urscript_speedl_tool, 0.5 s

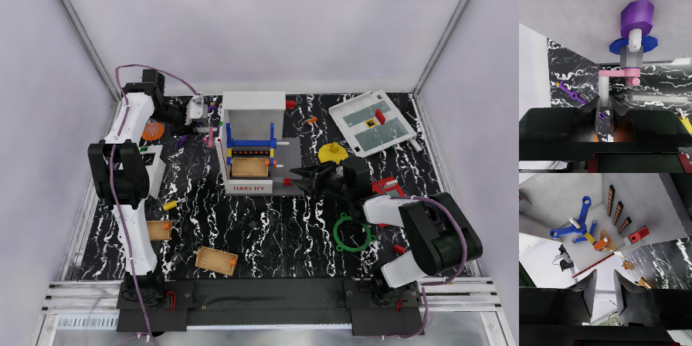R 94 831 492, -71 37 60, 2 86 -51, 30. L -208 813 652, 70 69 18, -1 25 -97, 17. Camera 959, -1 86 52, 100 1 0

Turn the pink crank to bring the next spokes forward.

speedl(in_tool([0.000, 0.000, 0.000, 0.00, 0.00, 0.00]), a=5) # right
rq_move(162) # right
speedl(in_tool([0.012, 0.010, -0.012, 0.01, 0.00, 0.01]), a=5) # left
rq_move(255) # left
